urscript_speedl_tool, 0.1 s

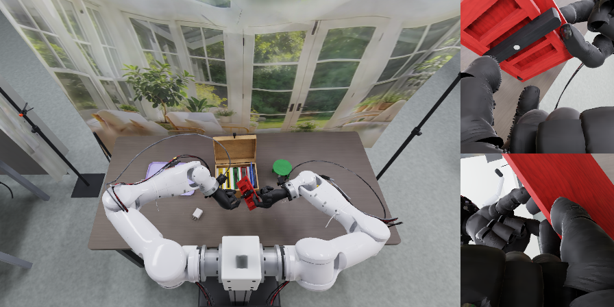R 89 1116 530, -61 77 21, 74 44 51, 2, tips 20 -135 188, 18 -152 184, -2 -123 118, 10 -123 107, 24 -120 99. L 5 1120 528, 59 62 52, 43 31 -85, 30, tips -24 119 198, -21 159 195, -28 122 116, -12 121 111, 6 120 103. Camera 1365, -2 82 57, 100 2 0

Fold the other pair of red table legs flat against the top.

speedl(in_tool([0.000, 0.000, 0.000, 0.00, 0.00, 0.00]), a=5) # right
rq_move(255) # right
set_thumb([0.000, 0.000, 0.000]) # right
set_index([0.000, 0.000, 0.000]) # right
set_middle([0.000, 0.000, 0.000]) # right
set_ring([0.000, 0.000, 0.000]) # right
set_little([0.000, 0.000, 0.000]) # right
speedl(in_tool([0.000, 0.000, 0.000, 0.00, 0.00, 0.00]), a=5) # left
rq_move(166) # left
set_thumb([0.000, 0.000, 0.000]) # left
set_index([0.000, 0.000, 0.000]) # left
set_middle([0.000, 0.000, 0.000]) # left
set_ring([0.000, 0.000, 0.000]) # left
set_little([0.000, 0.000, 0.000]) # left
